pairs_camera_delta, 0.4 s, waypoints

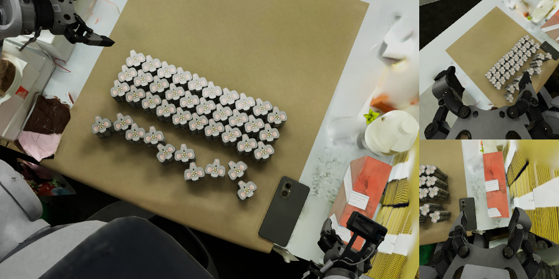R 305 205 943, 35 -47 81, 86 50 -8, 96. L -217 -255 870, 75 -18 63, 39 90 -19, 121. Camera 1152, 0 -17 -99

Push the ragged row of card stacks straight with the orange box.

R: position x=+44 y=-44 z=+17 rotation rx=-12.3 ry=-6.5 rz=-2.6 grip=-1
